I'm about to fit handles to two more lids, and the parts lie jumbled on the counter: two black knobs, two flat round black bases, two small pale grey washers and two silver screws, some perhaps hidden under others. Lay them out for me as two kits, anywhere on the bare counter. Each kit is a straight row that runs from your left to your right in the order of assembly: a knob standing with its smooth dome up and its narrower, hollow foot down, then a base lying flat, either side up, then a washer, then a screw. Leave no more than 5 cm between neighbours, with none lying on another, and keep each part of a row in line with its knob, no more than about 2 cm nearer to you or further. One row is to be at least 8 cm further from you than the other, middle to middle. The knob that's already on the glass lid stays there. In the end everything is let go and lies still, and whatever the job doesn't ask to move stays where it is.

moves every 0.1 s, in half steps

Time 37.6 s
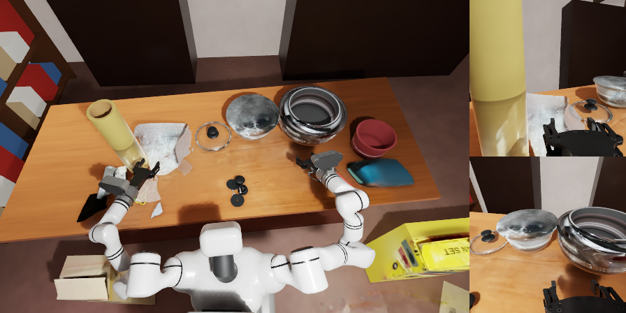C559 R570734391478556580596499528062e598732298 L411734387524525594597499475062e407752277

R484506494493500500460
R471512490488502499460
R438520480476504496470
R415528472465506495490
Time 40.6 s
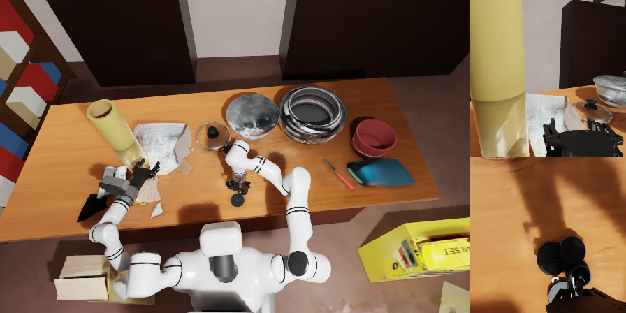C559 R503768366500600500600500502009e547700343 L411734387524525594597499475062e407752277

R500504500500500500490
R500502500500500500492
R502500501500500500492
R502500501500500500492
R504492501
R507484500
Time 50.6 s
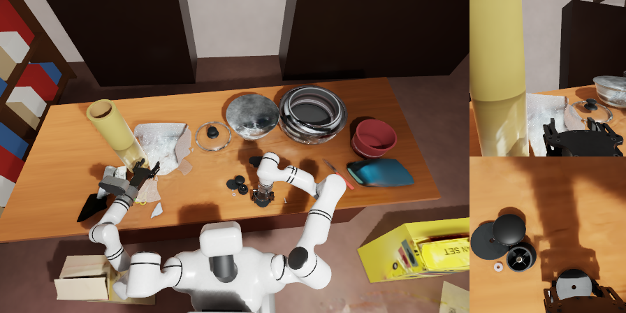C559 R527774357500600500600500502061e575701338 L411734387524525594597499475062e407752277

hold
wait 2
R499484502501498498500
R495468504500496500500
R467448521502478501500
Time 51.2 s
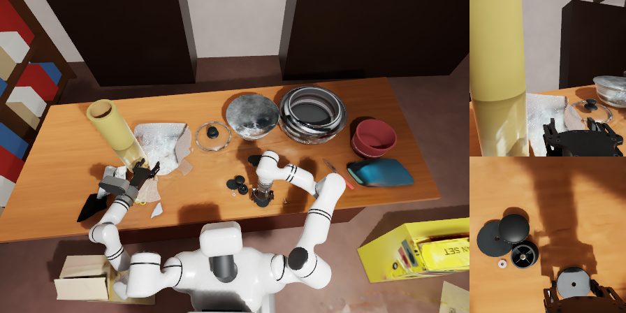C559 R526771358500600499600500507061e572699339 L411734387524525594597499475062e407752277

R444440537500460500500
R416456547502448501488
R409476550502444501488
R424492538500454500492
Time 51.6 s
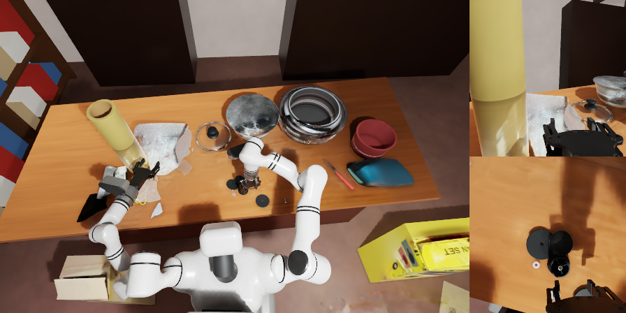C559 R512763367500600500590500543050e558693343 L411734387524525594597499475062e407752277

R442496529500468500500
R471500514500484500500
R489500505
hold
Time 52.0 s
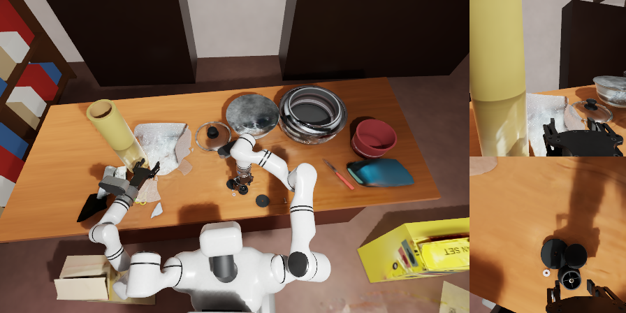C559 R506763370500600500586500552050e550692344 L411734387524525594597499475062e407752277

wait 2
R499502502
R499508502
R500516500
R501524498
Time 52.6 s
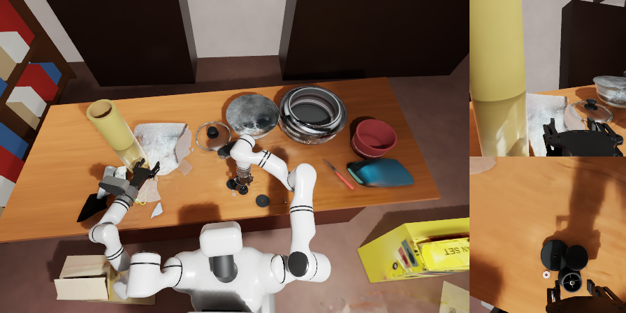C559 R506765370500600500585500552050e550693344 L411734387524525594597499475062e407752277

R501526498
R500526500
R500520500
R501514498
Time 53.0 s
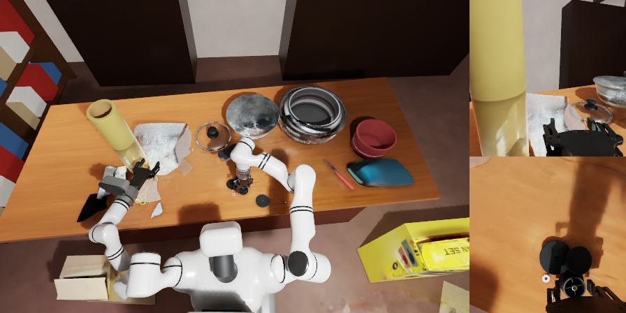C559 R506770370500600500585500552050e551695344 L411734387524525594597499475062e407752277

R501508498500500500460
R500504500500500500460
R500502500500500500463
R500502500500500500464
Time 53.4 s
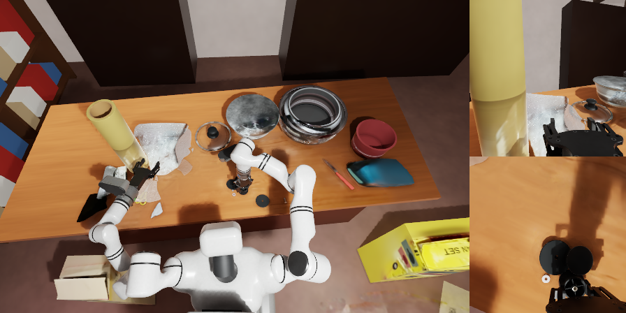C559 R506770370500600500585500552036e551696344 L411734387524525594597499475062e407752277

R500502500500500500464
R500502500500500500464
R500482500 L516502494502510501500
R500464500 L532504488502518501500
R496428499499502512490 L561512478503536499500
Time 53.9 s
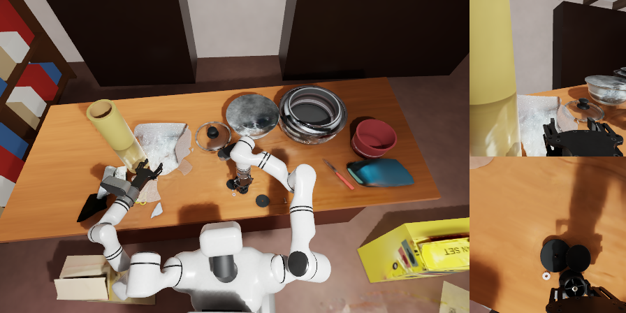C559 R506766370498600499585502552036e553694343 L416734385534524591594501465062e406751277

R494406498500504524490 L586516469506552502500
R494402498500508543490 L609522460509564501500
R494412494498512557490 L626520457513572499500
R494444494494516570490 L636520452517578497500
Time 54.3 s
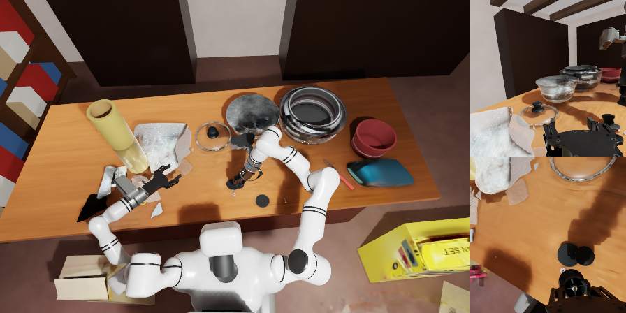C559 R503749369471596499583526549036e566691341 L436738378567519572572506431062e403750280

R492472490491516578490 L640518449521580495500
R496496488485516584490 L642516451520576492500
R491500484484514588490e567662403 L641514455519572489500
R488504482481512586490e521662404 L632510461518562488500
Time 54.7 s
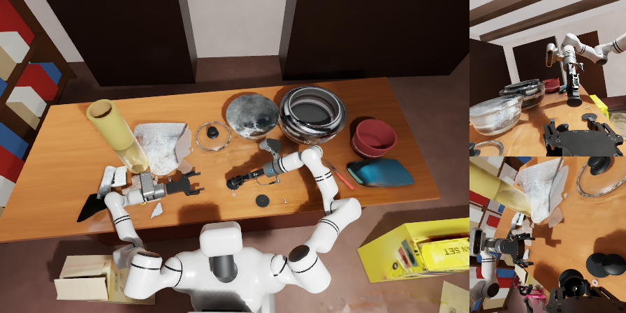C559 R499744367418557499552576539036e586719325 L467743367597506524522520405062e406746299

R483502482479508585490 L624508465515552488500
R483498486480506576490 L595504477509534489500
R486498486481504567490 L571500487504520493500
R489494488487502549490 L542500495501508498500
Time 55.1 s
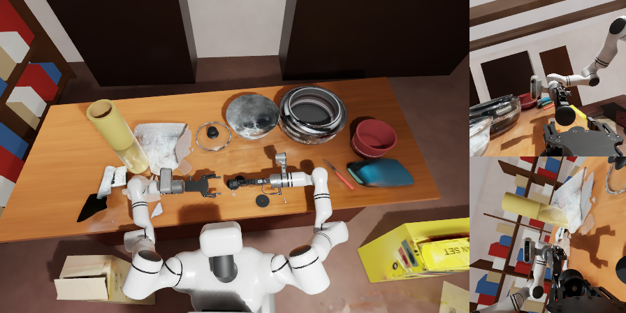C559 R497744364401514498512594530036e581739313 L483744363600500504503526403062e413744310

R493496493489502531490 L526500498
R497492498496500517490 L510500499
R498496499 L506502499
R500494500
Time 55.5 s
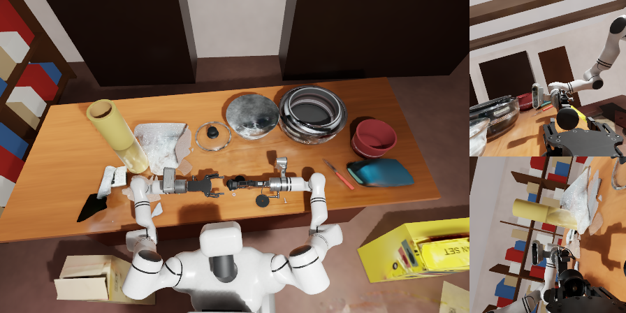C559 R496744363400500498500597525036e577742312 L487743363600500503502526403062e414745311

R500494500
R500494500
R502494501
hold
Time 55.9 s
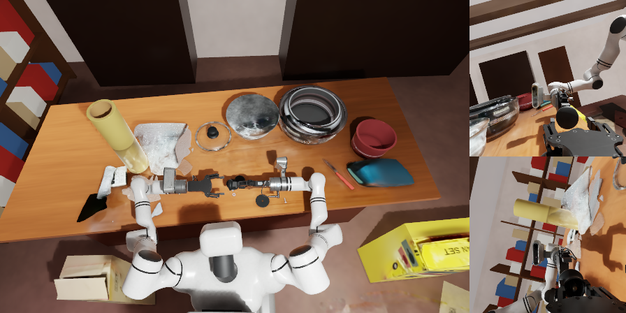C559 R495744363400499498499597526036e577742312 L487744363600500503502526403062e415745310

hold
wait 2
L508502503
L515504503
L528502502
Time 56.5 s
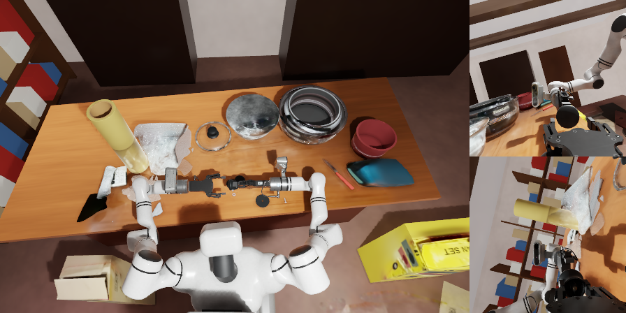C559 R496744363400499498499597526036e577742312 L488744363600501503503525403062e415745310

L535500502
L532498502
L524498500
L513498499501500498460
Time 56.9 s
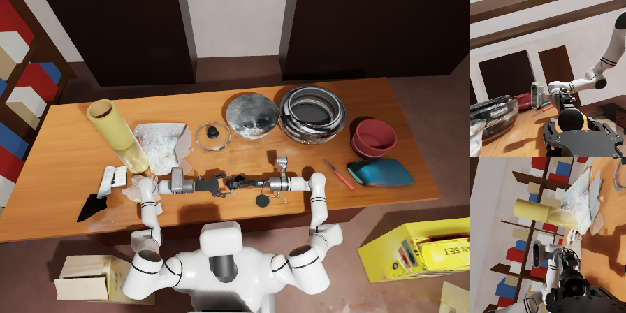C559 R496744363400499498499597526036e577742312 L494744364600500503502526403056e418746310

L506498499501500498460
L502500501500500500460e489498498
L502500501500500500460e488496499
L498500499500500500460
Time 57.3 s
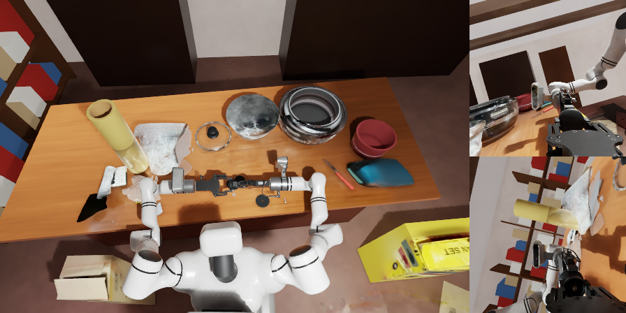C559 R496744363400500498499597526036e578742312 L495744364600500503503526403046e417746310

L498500499500500500460
hold
hold
hold
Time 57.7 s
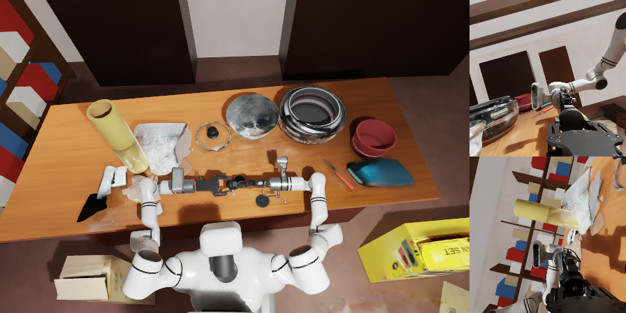C559 R496744363400500498499597526036e577742312 L495744364600500503503526403046e417746310

R500500500500500500515
R501500498500500500515
R514500500500500500513
R527502499
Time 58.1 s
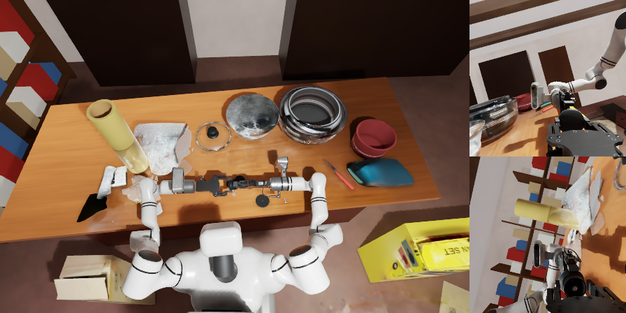C559 R497744363400499498499597526049e579741312 L495744363600500503503526403046e417746310

R552502506495500489500 L503500499501500510490
R568502507491500482500 L507502497501500520490
R575504517483504467500 L515508496502500540490
R570510521475504454500 L519518493501500556490e463466523
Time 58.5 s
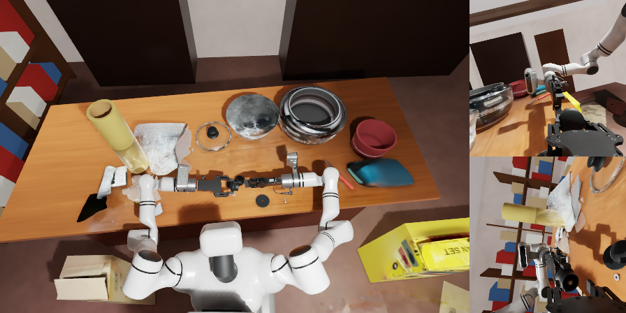C559 R509744365401515498515598514049e586733314 L497746362598521502497522402046e415743312

R574516526472508441500 L523522491504502573490e463440555
R579520529469512431500 L522528493505502583490
R588522535468520423500 L526528493510504589490
R594522536468524418500 L527530492508506592490
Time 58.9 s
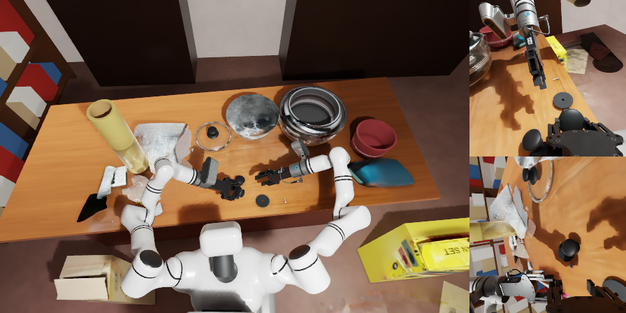C559 R525750371420560498559579485049e593714321 L502755359569572500486514402046e416726327

R595522537474530417500 L529526493507506589490
R597520539476534417500 L531526494505506585490
R589518536483536421500 L530526491503506574490
R582514536489536427500 L531526487500504565490
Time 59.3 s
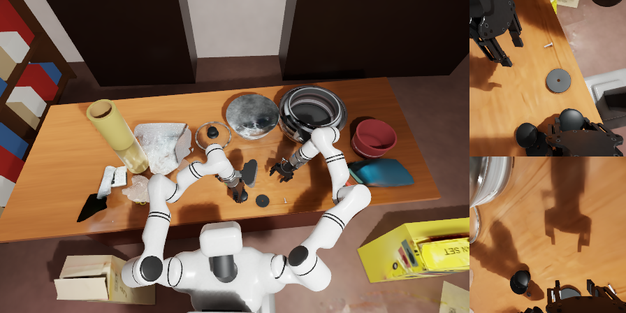C559 R542755377459591499583537457049e589696330 L505761358524597500479506402046e442702340

R569514530494530438500 L525532488500502546490
R558512525497528447500 L519536489500502532490
R539508517498520463500 L509534494500502514490
R524506511500512476500 L505530496
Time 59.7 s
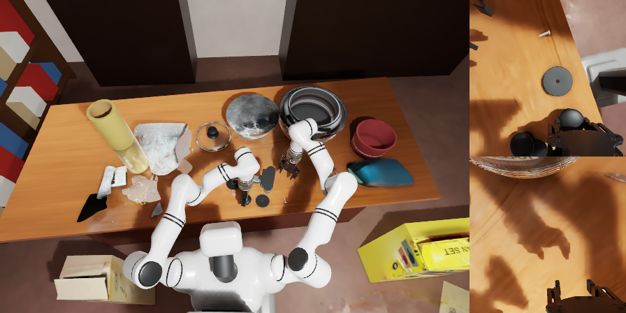C559 R554758382497600500579502439049e578689336 L508768357500600500477500403046e462695335

R511502505499506490500 L501522498
R504500501 L501516498
R506500499 L501508498500500500517
R504500498 L500506500500500500517
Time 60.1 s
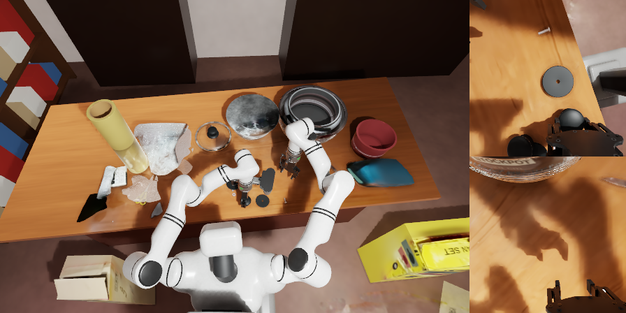C559 R555759382500600500578500438049e577689337 L508770356500600500477500403052e462697335

R504500498 L500504500500500500516
R503498499
hold
hold
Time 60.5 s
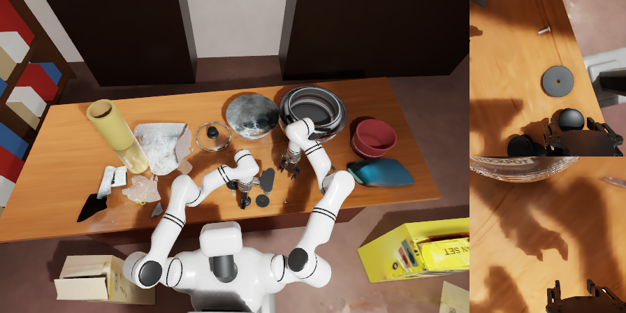C559 R555759382500600500578500438049e577689337 L508771356500600500477500403061e462697335

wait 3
L500482500
L499464502
R486502500500500500512 L479436505502492497500
R469504499500500500512 L458420508504484493500
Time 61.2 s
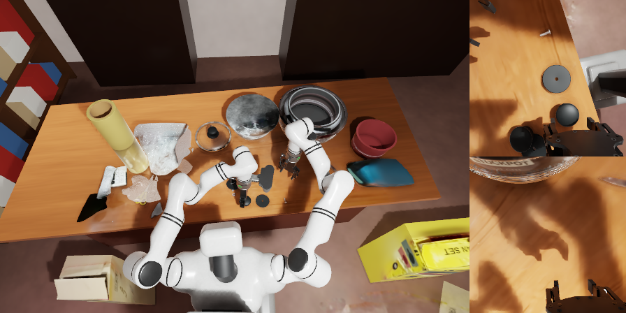C559 R554758382500600500578500437057e575689337 L506762356501600501481501402061e458695336

R435508497500498500508 L422426515508476488500
R411510496 L397438520510468485500
R387512496 L370466526509460482500
R377514497 L358488528509456480500e318522496
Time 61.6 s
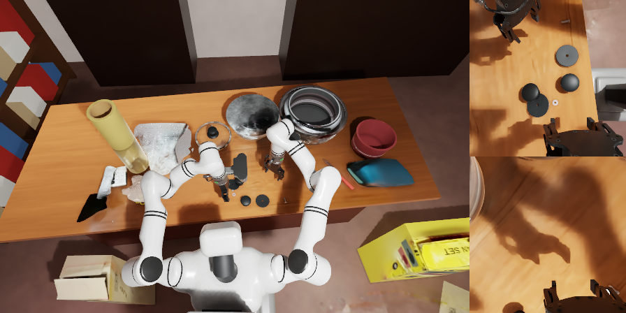C559 R536760382500600500577500436061e565690341 L486752359512599508505507400061e434697340

R369516494 L343500525507452478500e303522467
R369516494 L340498527507450476500
R381514495 L342500527505452475500
R394512494 L348502521502452475500
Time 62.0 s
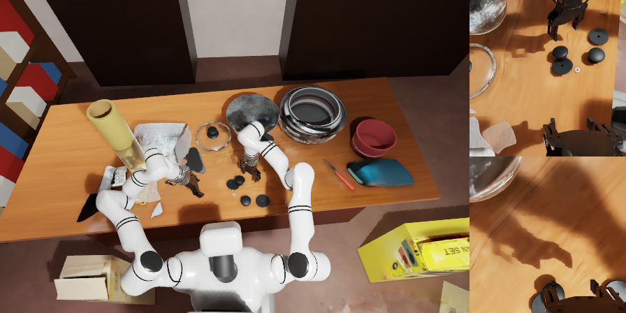C559 R512762382500600500578500437061e546690343 L457752365526595518538507408061e400703329

R424510495 L368504517500458478500
R446508495 L383504513499464480500e415516407
R475506498 L418504507498476484500e445506432
R489504498 L441502506498482492500
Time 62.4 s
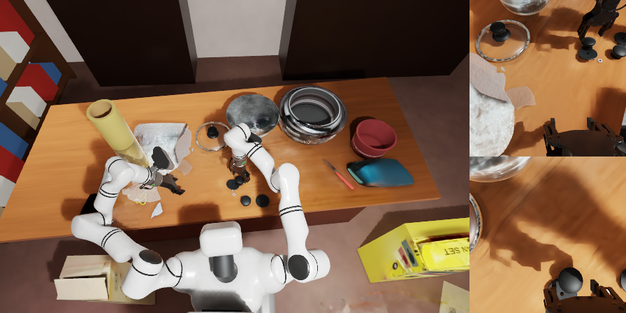C559 R503763381500600500578500437061e536689342 L438752367533591524557501418061e385707313

L474500502499490494500
L490498501
hold
hold
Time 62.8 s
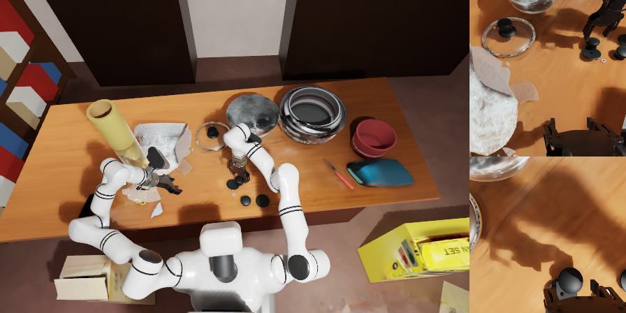C559 R503764381500600500578500438061e536690342 L436752367534591525560500420061e383708311

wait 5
R500504500
R499508502
R499516502
R500522500
R501526498
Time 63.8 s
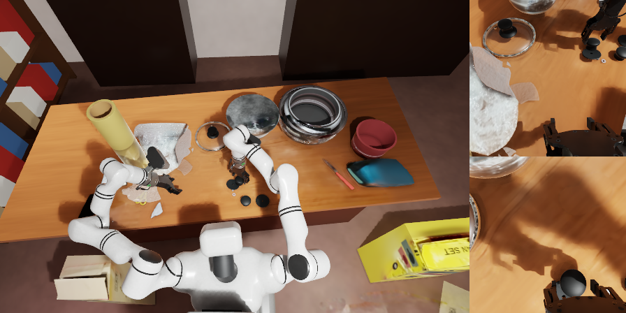C559 R502767381500600500578500438061e536691342 L436752367534591525560500420061e383707311

R501526498
R501518498
R501512498
R503508499500500500460
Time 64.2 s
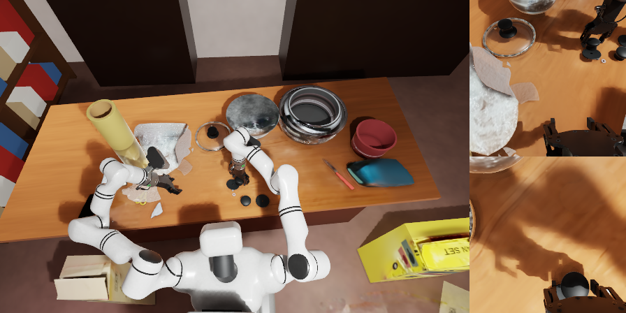C559 R502770381500600500578500438055e537693342 L436752367534591525560500420061e383707311

R503506499500502500460
R500502500500502500460
R500502500500500500460
R500502500500500500460
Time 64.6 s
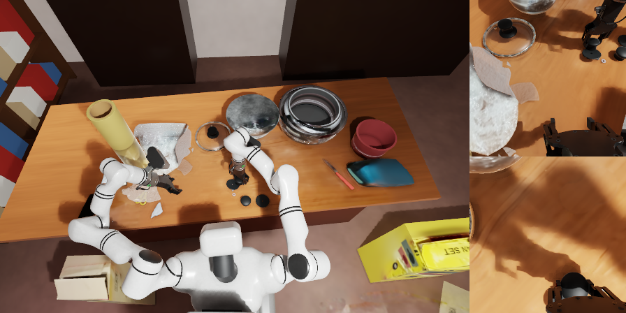C559 R502770381500600500578500438046e537693342 L436752367534591525560500420061e383707311

R500502500500500500460
R503494499501500498490
R506484499504498498490
R523474501517490490490
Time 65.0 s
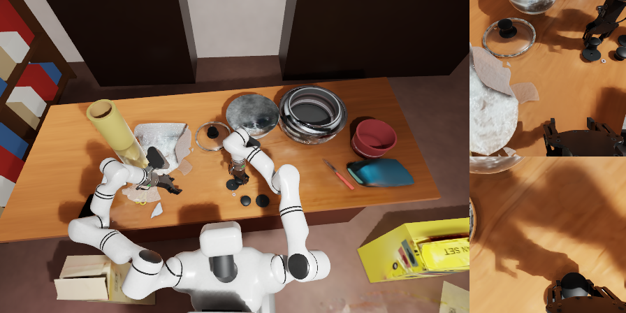C559 R503769381502600503579501439046e539693343 L436752367534591525560500420061e383707311

R538470504529484481490
R548486503534480477490
R551502503536478476490
R538516501525484481490
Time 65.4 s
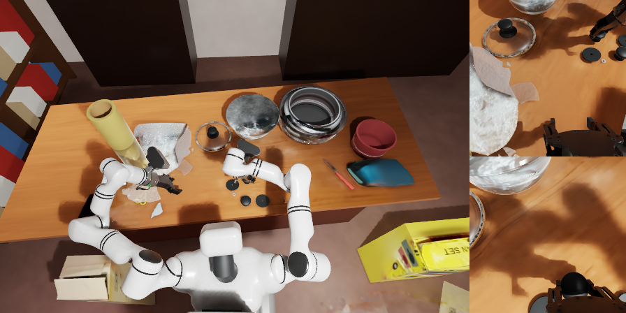C559 R512767381515595527586501450046e548694344 L436752367534591525560500420061e383707311

R520522499515490488490
R509518501507498497490
R501514498
R501506503500500500516
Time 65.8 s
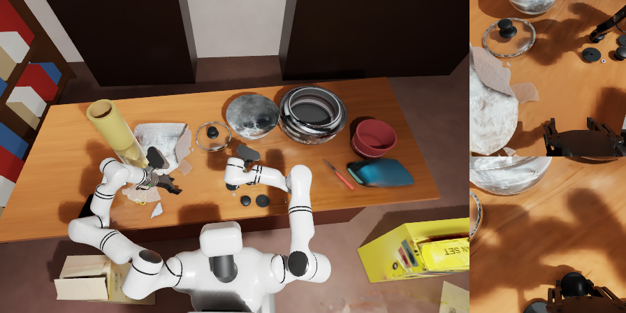C559 R513771381517593532588500452047e549696344 L436752367534591525560500420061e383707311

R500504500500500500516
R502500501500500500514
hold
hold
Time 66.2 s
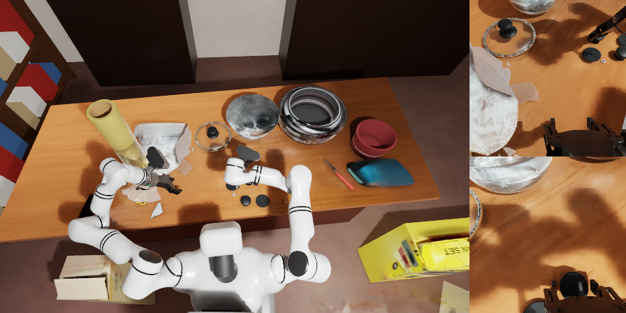C559 R513771381517593531588500452061e549696344 L436752367534591525560500420061e383707311

hold
R498490499
R497478498498498499500
R481466482488484499500
R465460469479474503500
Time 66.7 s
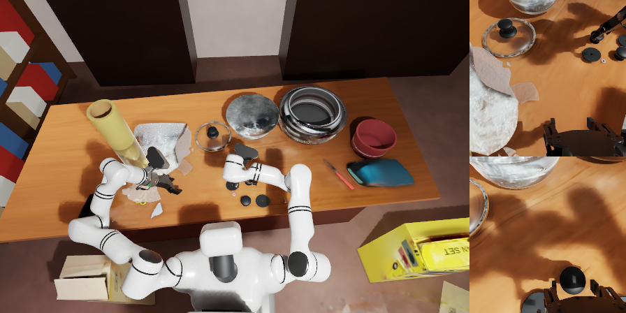C559 R511767379515595527591497460061e548694344 L436752367534591525560500420061e383707311

R448470455471464507464
R441484448467456507464
R440502445467456509476
R442516447471458512494
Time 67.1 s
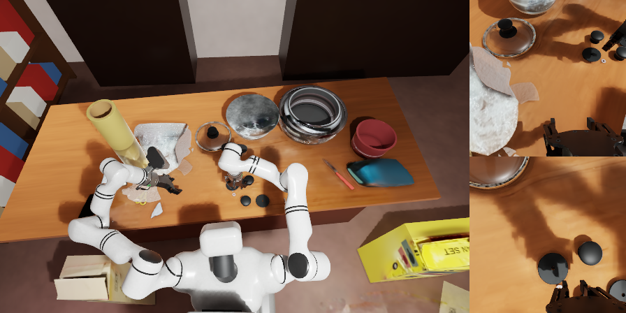C559 R500765369504600508600497491026e544692343 L436752367534591525560500420061e383707311

R461520462480472508500
R473516475487484506500
R488508489493492503500
R493502496
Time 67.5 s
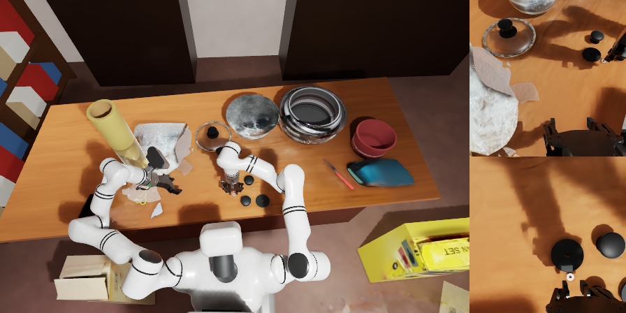C559 R496768365500600500600500502026e542694343 L436752367534591525560500420061e383707311

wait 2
R500504500
R502510504
R503520502
R503528502
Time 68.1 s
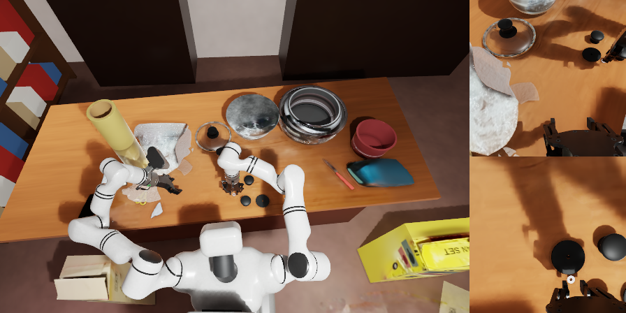C559 R496770365500600500600500502026e542695343 L436752367534591525560500420061e383707311

R501532498
R501530498
R501524498
R500516500
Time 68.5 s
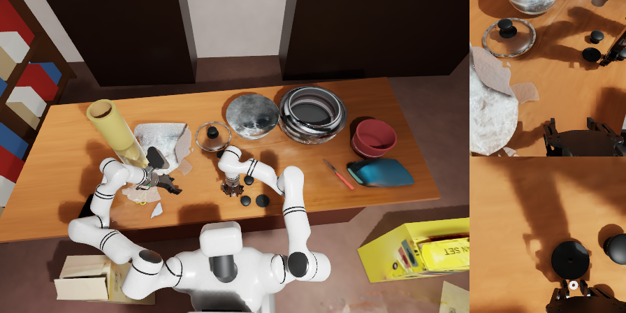C559 R496775365500600500600500502025e543698343 L436752367534591525560500420061e383707311

R500510500500500500474
R500508500500500500475
R501506498500500500487
R501504498500500500487
